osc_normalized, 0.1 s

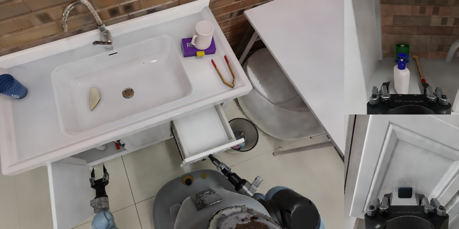R 214 -141 348, 91 40 -15, 0 -36 -93, 50. L 389 460 173, 93 -1 -37, -2 -100 0, 59. Camera 201 73 1339, 28 -10 -95, -34 -94 0

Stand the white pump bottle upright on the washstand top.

[0.000, 0.000, 0.000, 0.000, 0.000, 0.000, 0.03, 0.038, -0.005, -0.006, 0.003, -0.005, 0.000, -0.16]
